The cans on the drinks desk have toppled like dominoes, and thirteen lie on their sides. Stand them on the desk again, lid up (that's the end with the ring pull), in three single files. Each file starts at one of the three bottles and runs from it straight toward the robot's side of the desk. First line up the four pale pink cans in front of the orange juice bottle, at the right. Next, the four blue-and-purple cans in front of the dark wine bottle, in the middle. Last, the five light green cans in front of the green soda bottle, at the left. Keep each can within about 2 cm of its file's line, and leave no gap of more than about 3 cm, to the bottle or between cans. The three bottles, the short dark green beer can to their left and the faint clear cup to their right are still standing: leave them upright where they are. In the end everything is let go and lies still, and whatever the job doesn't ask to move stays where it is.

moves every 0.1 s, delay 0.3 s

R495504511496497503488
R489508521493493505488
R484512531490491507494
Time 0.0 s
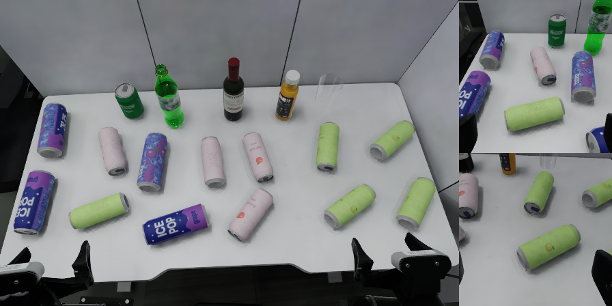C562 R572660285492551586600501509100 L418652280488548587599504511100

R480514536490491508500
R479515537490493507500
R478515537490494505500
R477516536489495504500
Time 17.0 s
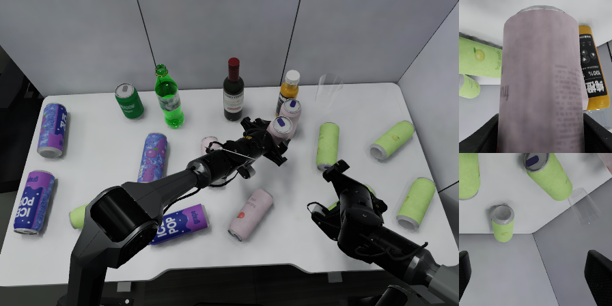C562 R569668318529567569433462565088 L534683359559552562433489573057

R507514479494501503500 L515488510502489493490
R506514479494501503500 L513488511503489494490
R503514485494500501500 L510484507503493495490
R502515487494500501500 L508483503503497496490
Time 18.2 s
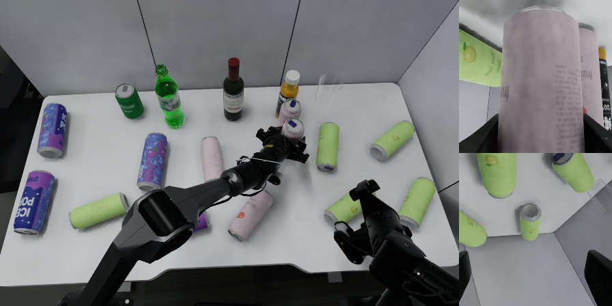C562 R577667306527570566443456570088 L542693364549550571418500557057

R495515495495498499500 L505476502503501496490
R495515496495498499500 L505476502503501496490
R496514496495498500500 L505476502503501496490
R496512498496498500500 L504478502503501497490
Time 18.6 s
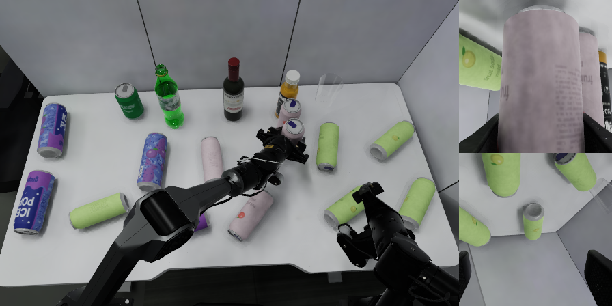C562 R578666305527570566443456570088 L542694364549550571418499557057

R496508499497499500500 L503481501503501497490
R497505500 L502486500502501498490
R498502500 L502493500
hold
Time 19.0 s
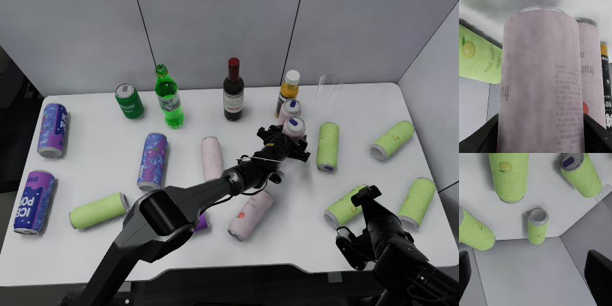C562 R577670304527572564443459571088 L543690365550548572418500557057

hold
L500503499
L500503499
L500503499
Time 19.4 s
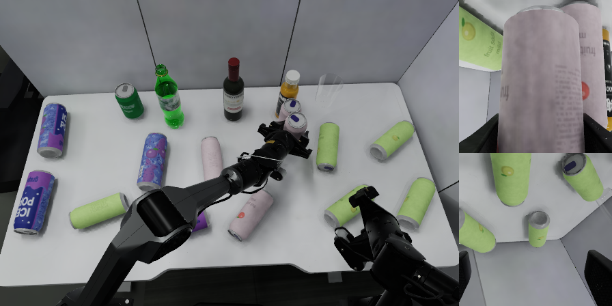C562 R577670304527573563442460571088 L543687365551546573418500557057

L500502499
L500503499
L500502499
L500502499
L500502499
L500507500
L501513501
L502520502498500501490
L502527503498500502490
L502525504
L501520505499499502490
L501513505
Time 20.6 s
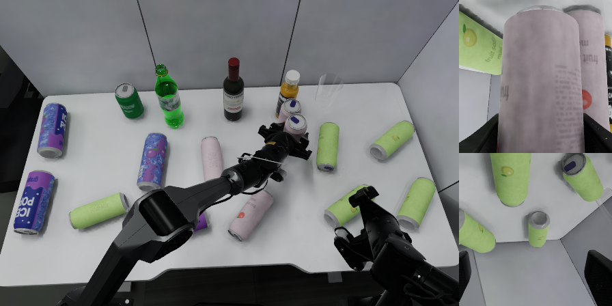C562 R577670304527573563442460571088 L544692365551548572418501558057

L501508505
L500506505
L499505505
L499505504
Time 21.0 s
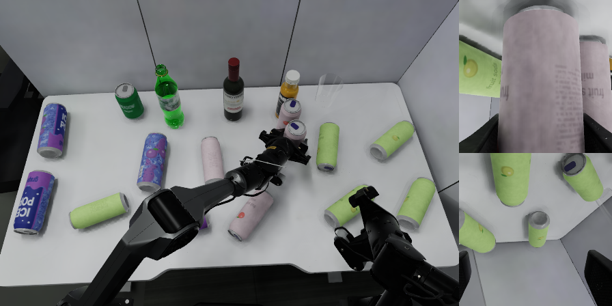C562 R577670304527573563442460571088 L544698365550550571419500558057

L499505504
L498505504500499501524
L498505503500499501524
L496503501499499501517
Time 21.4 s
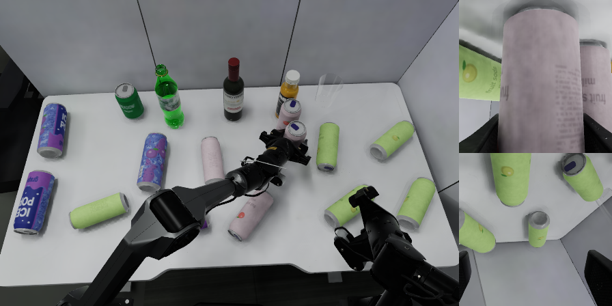C562 R577670304527573563442460571088 L545698366551549571419500558057

L492505497
L489503493498499502500
L487502489498499503500
L485497484497499503500
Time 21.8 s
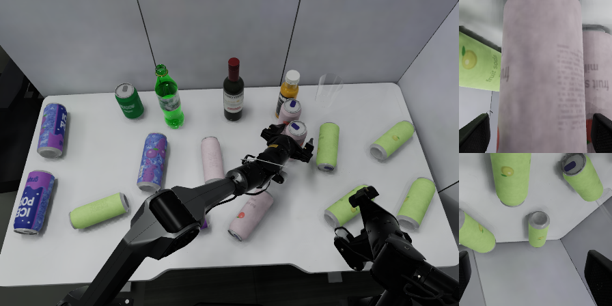C562 R577670304527573563442460571088 L545694366552547572419501558079

L484491481498499503500
L483494481501505508500
L483501483503511512500
L479511485504516516500
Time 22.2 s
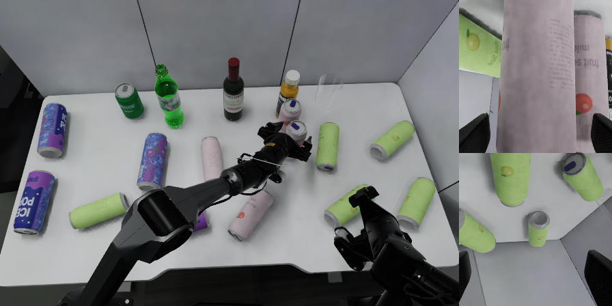C562 R577670304527573563442460571088 L543689364552547571419501558079

L477517485504519518500
L473520487504520519500
L472520487503520520500
L472521487503520519500
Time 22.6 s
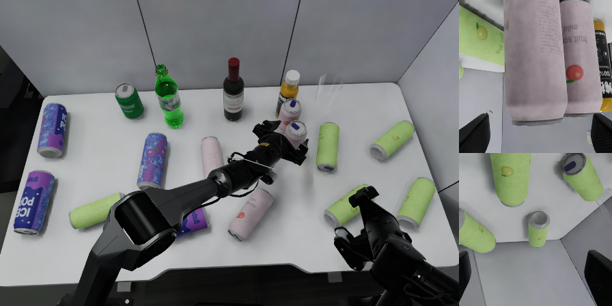C562 R577670304527573563442460571088 L537682358556549567427490568079

L472521487503520519500
L472521489503521519500
L473521489503521519500
L474521490503521518500
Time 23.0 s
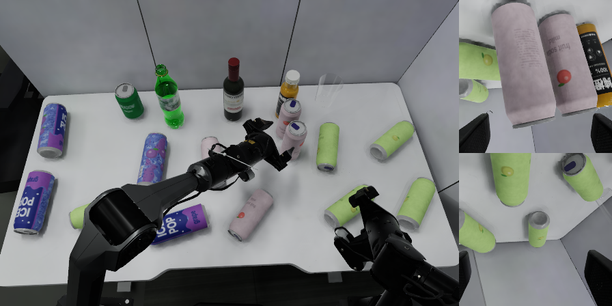C562 R577670304527573563442460571088 L530682356560554558444477580079

L474522490503521518500
L474522492503521518500
L475521492503521517500
L475520494503522517500
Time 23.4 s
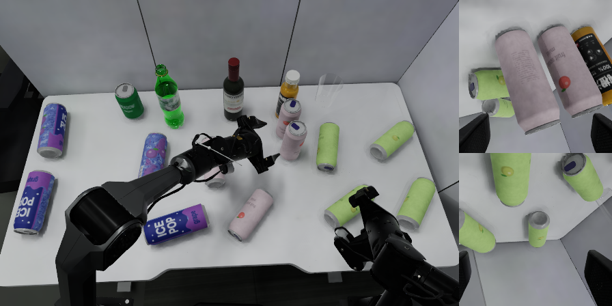C562 R577670304527573563442460571088 L523682353563562546471463588079

L476517496504522517500
L477515497504522516500
L477515498504522516500
L477515498504522516500
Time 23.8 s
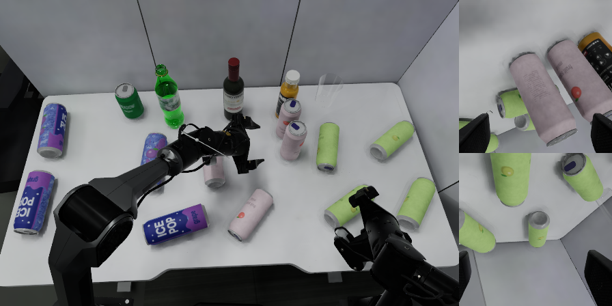C562 R577670304527573563442460571088 L516684352562570535498456590079

L477515499504522515500
L476518499503522515500
L475521499503522516500
L474524499502522516500
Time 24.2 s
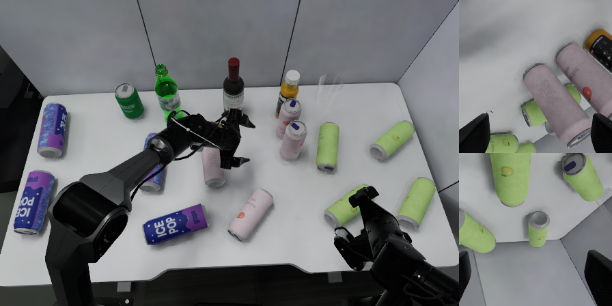C562 R577670304527573563442460571088 L510683352560576527523452585079

L474525499502522516500
L474525499501522516500
L474525499501522516500
L474526500501522516500
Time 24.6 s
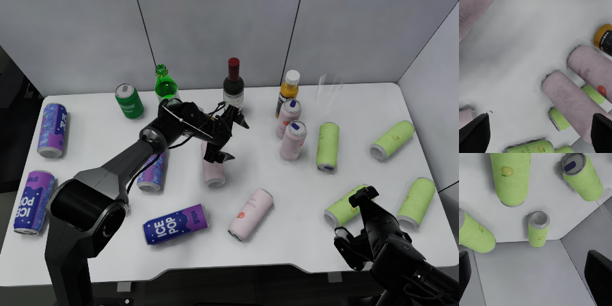C562 R577670304527573563442460571088 L502683353553583518551451571079

L474527500501522515500
L474529500501522515500
L475530500500522515500
L478531501500521514500
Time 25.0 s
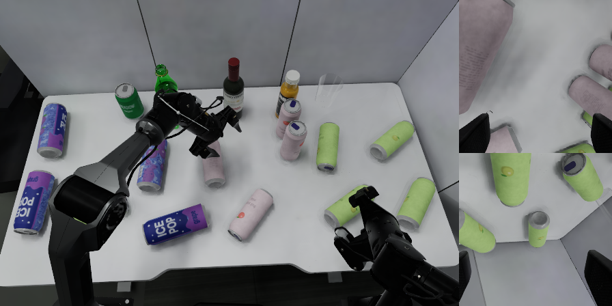C562 R577670304527573563442460571088 L495685354545589511573457553079

L481530501500519512500
L483529500499516510500
L486527500498513509500
L488527499498511508500
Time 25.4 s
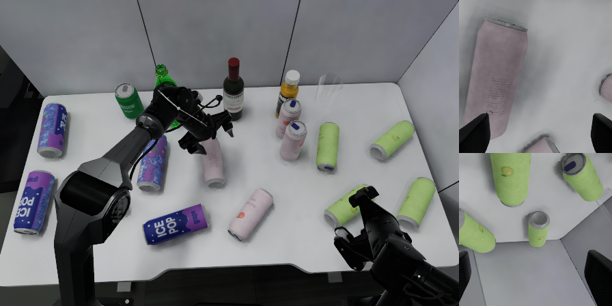C562 R577670304527573563442460571088 L489689355535593506588465533079

L490526499498510507500
L490526499498509507500
L491526499498509507500
L492523498497507506500
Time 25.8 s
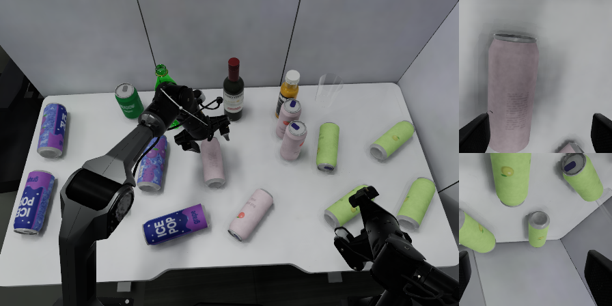C562 R577670304527573563442460571088 L486692356530595505593470520079

L493521497496504504500
L495519497496502503500
L496518496496501503500
L496518496496500503500
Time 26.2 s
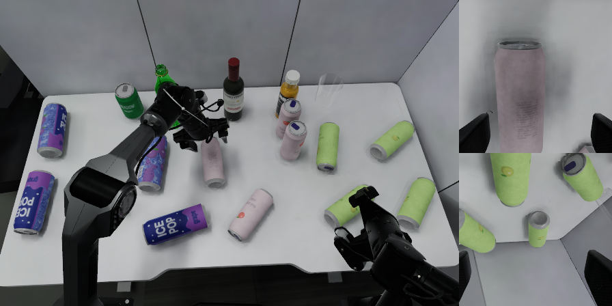C562 R577670304527573563442460571088 L485694356527596504596473513079

L496518496496500503500
L496515497497500502500
L497510497
L498506498
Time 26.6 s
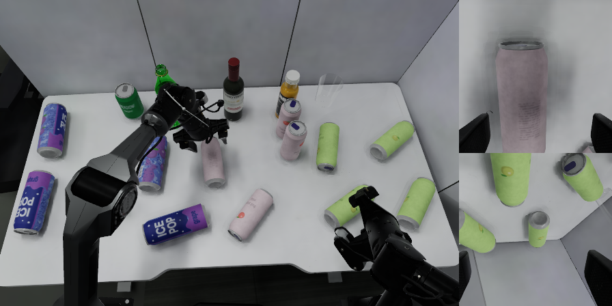C562 R577670304527573563442460571088 L485695356526597503596474512079

L498504498
L499502499
hold
hold
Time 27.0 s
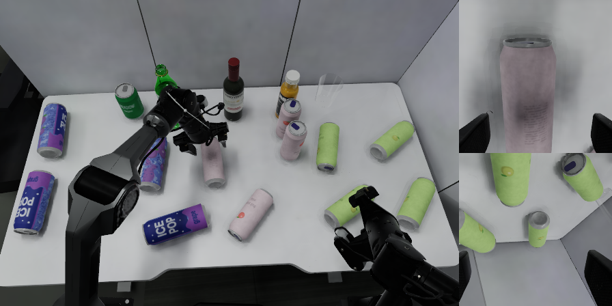C562 R577670304527573563442460571088 L484698355525597500596475513079

hold
L501509501499501500500
L502518502498501500500
L504527502497501501500
L505530502497500501500
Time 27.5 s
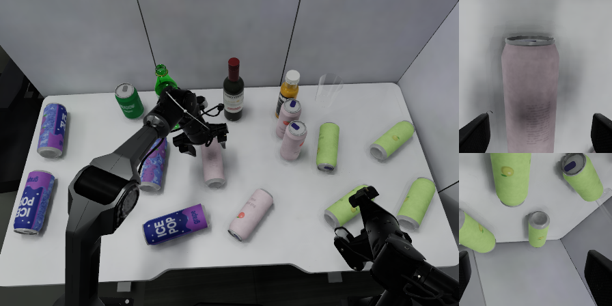C562 R577670304527573563442460571088 L484698355524597500596476513079

L507525503499500500500
L507520504500500500500
L507513504
L507510503501500499500
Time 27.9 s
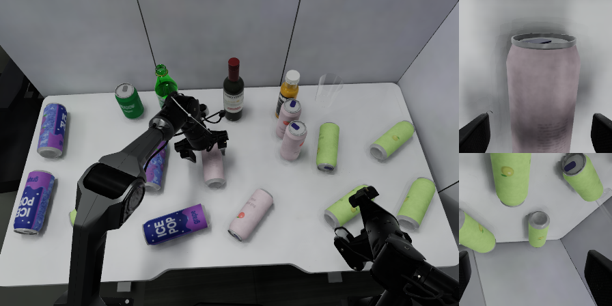C562 R577670304527573563442460571088 L483709354522597494597479513079

L508506504
L508505503501501499500
L507502503501501499462
L508499503501501499462
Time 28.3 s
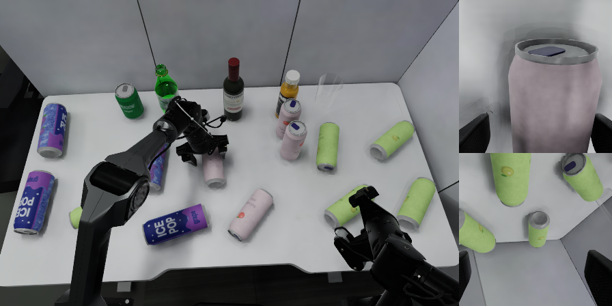C562 R577670304527573563442460571088 L483714354521598493597480514079

L506498502501500499476
L505499501501500499484
L505499501501500499484
L505499501501500499484
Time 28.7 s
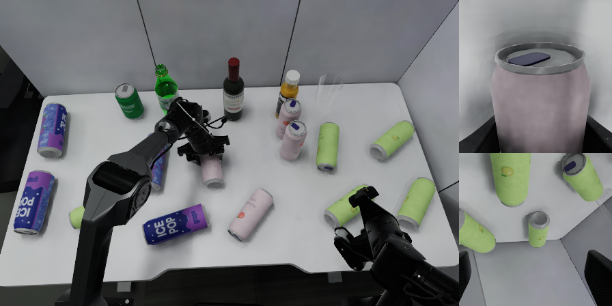C562 R577670304527573563442460571088 L484714354521598492597480513058

L505499501
L505498501
L505492501
L504487501502500499490
L503477501503500498490
L501467502503499498490
L503458502508500496490
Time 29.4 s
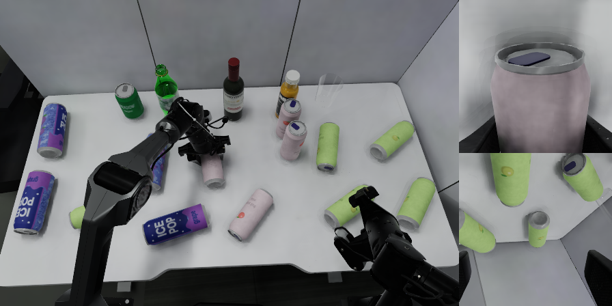C562 R577670304527573563442460571088 L485714354521597493597480513058

L505452502512501493490
L513453502517504491490
L521458504521506488490
L528461505523507487490
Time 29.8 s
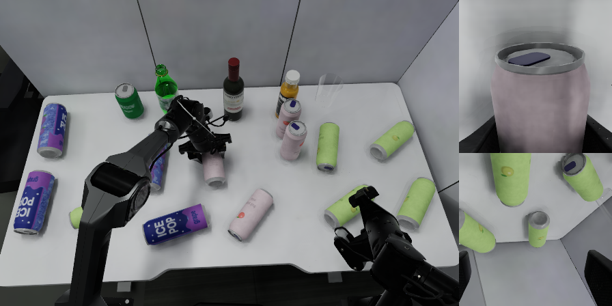C562 R577670304527573563442460571088 L486708354523597497597478511058

L532462505523506486490
L533461506524505486490
L533460508525504486490
L533459508526503486490
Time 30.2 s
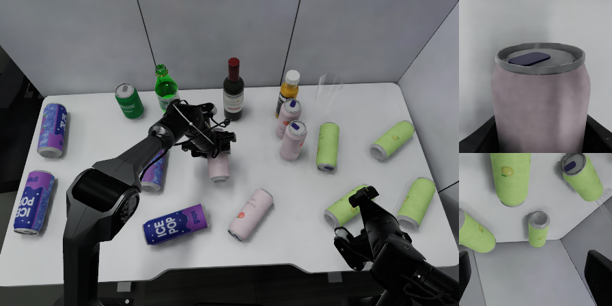C562 R577670304527573563442460571088 L493700354533593514594467498058

L533458509527502486490
L532457508527501487490
L532456507528501487490
L531455504528500488490
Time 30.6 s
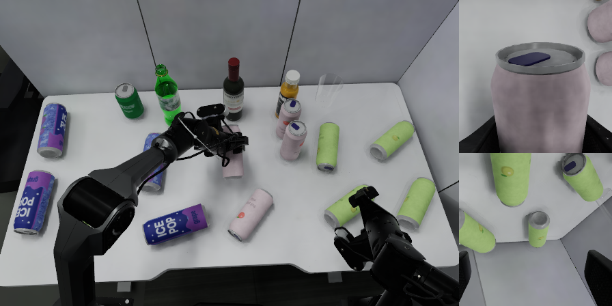C562 R577670304527573563442460571088 L503694355544584532590459484058

L530455502529499489490
L529456498529498490490
L529456496530497490490
L528458492530497492490
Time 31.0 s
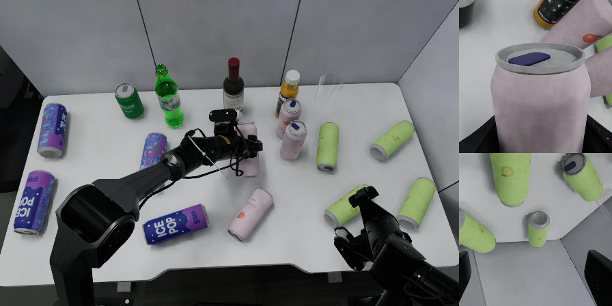C562 R577670304527573563442460571088 L513689354552571548586457472058

L528460489530496493490
L528466487530496496490
L528473485530497497490
L528483487529497500490
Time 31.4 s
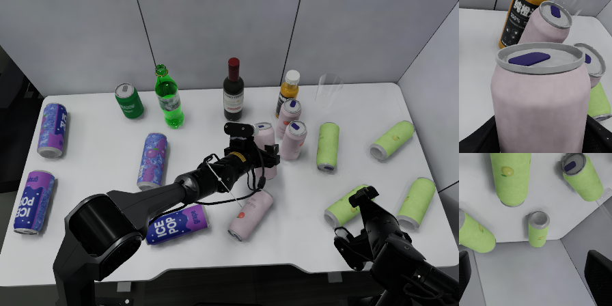C562 R577670304527573563442460571088 L525683349556550566583462458058

L529488488529496501490
L527491494528495502490
L525489500527495501490
L517483505522495499490
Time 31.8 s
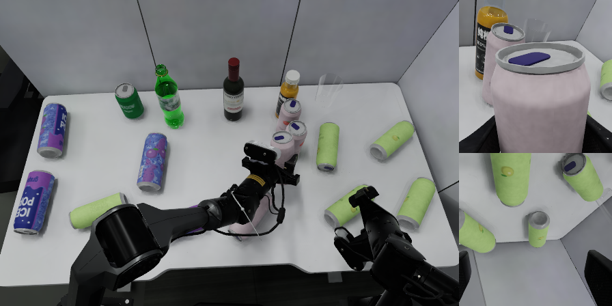C562 R577670304527573563442460571088 L535684342555533577584478450058

L510482512518495498490
L506482515516495497490
L504481516514495497490
L503480514513495497490
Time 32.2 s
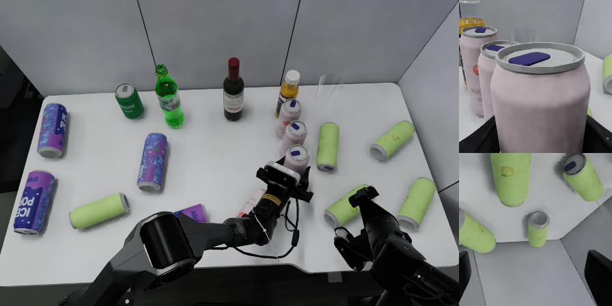C562 R577670304527573563442460571088 L543690341552521583585495448058

L501479512510497496490
L500479511508497495490
L499479510507498494490
L500479511507498494490
